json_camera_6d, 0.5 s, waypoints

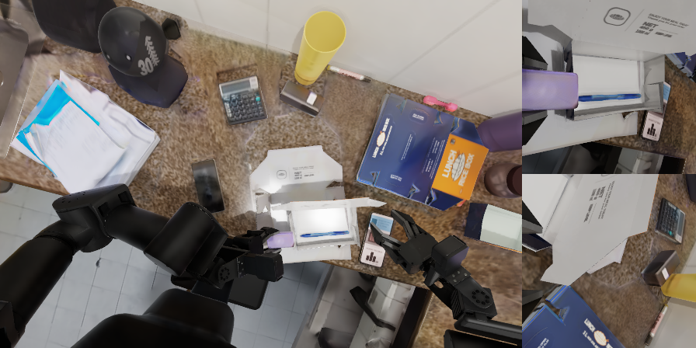R 311 119 572, -36 -58 73, 87 -50 3, 56. L 36 182 613, 67 -5 75, 10 99 -3, 41. Camera 724, 0 -1 -100
{"right": {"position": [0.311, 0.119, 0.572], "rotation": [-0.349, -0.646, -0.679, 0.866, -0.499, 0.030], "gripper": 0.056}, "left": {"position": [0.036, 0.182, 0.613], "rotation": [0.740, -0.094, -0.666, 0.101, 0.995, -0.028], "gripper": 0.041}}

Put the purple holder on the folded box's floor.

{"right": {"position": [0.311, 0.119, 0.571], "rotation": [-0.348, -0.646, -0.680, 0.866, -0.499, 0.031], "gripper": 0.055}, "left": {"position": [0.136, 0.164, 0.623], "rotation": [0.722, -0.097, -0.685, 0.112, 0.993, -0.023], "gripper": 0.028}}
